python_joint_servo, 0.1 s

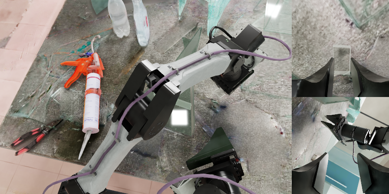R joints 79 40 21 -22 51 -72, 185 -85 168, 86 32 -40, 27 39 88, 55. L joints -39 141 120 -45 1 4, 418 -110 26, 30 -27 -91, -69 -73 -1, 29. Camera 0 3 709, 44 18 -88, 20 -97 -10
right.servo_j([1.376, 0.690, 0.373, -0.386, 0.891, -1.260])
right.gripper.move(0.055)
left.servo_j([-0.677, 2.455, 2.087, -0.791, 0.025, 0.071])
left.gripper.move(0.029)

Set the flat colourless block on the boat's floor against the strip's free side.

right.gripper.move(0.056)
left.servo_j([-0.678, 2.437, 2.283, -1.007, 0.023, 0.073])
left.gripper.move(0.016)
